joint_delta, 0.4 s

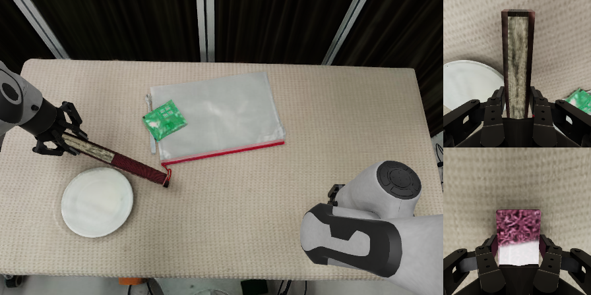R joints -9 2 0 -168 -2 166 37, 312 -298 29, -6 0 -100, -100 -1 6, 55. L joints 20 12 -4 -132 -20 130 -84, 469 327 106, -12 -32 -94, 94 -35 0, 31. Camera 188 -16 860, 35 -1 -94, 3 -100 2

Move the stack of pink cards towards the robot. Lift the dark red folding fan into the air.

R495514494503493513492499 L502500499501503498499469
